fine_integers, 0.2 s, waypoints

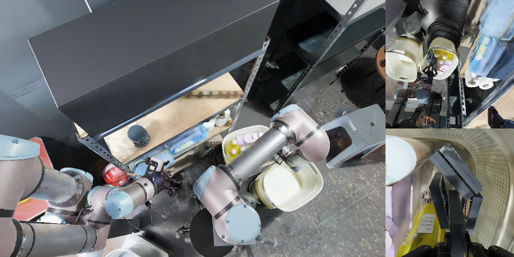R 407 -591 -500, -16 41 -90, -94 -33 1, 20. L 209 -87 92, 47 -56 -69, 77 64 0, 88. Camera 14 -145 1057, 36 -2 -93, -5 -100 0
40737,-59059,-50022,-23130,16446,5501,2014,20914,-8714,9211,10050,21490,-4295,8760

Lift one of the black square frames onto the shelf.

40902,-59178,-47513,-23145,16469,5450,35,20917,-8706,9214,10051,21493,-4291,8741
